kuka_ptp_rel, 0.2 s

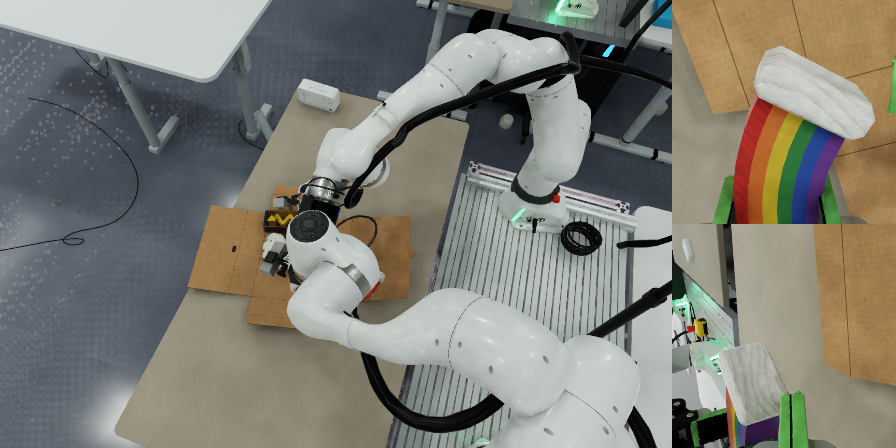R joints -6 33 49 -105 63 149 -19, 530 129 134, 0 88 -47, 0 -47 -88, 0. L joints -18 -4 -6 -124 -2 119 -19, 473 194 136, 0 -1 -100, -2 -100 1, 41. Camera 305 570 1169, 16 -48 -86, -95 -32 0

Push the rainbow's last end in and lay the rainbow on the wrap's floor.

R: PTP_REL {A1 -3.77, A2 -4.37, A3 3.18, A4 -5.96, A5 5.33, A6 0.09, A7 -3.79}
L: GRIP(0.8)
